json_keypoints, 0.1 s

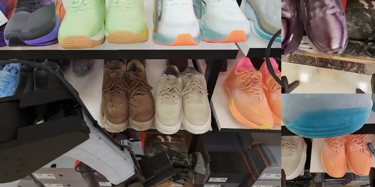R 274 -352 301, 83 1 -56, 0 -100 -1, 98. L 225 26 -81, 57 7 -82, 15 -99 2, 97. Camera -75 -16 546, 73 4 -68, 3 -100 -2
{"right": {"points": [174.1, -352.3, 367.4, 274.0, -292.4, 301.6, 273.7, -410.6, 299.9]}, "left": {"points": [156.8, 17.6, 17.3, 233.9, -31.9, -79.7, 215.9, 83.6, -82.5]}}

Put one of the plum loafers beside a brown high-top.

{"right": {"points": [174.0, -352.2, 367.4, 273.9, -292.4, 301.6, 273.6, -410.6, 299.8]}, "left": {"points": [158.8, 6.5, 2.0, 234.2, -39.1, -98.5, 213.0, 76.9, -97.9]}}
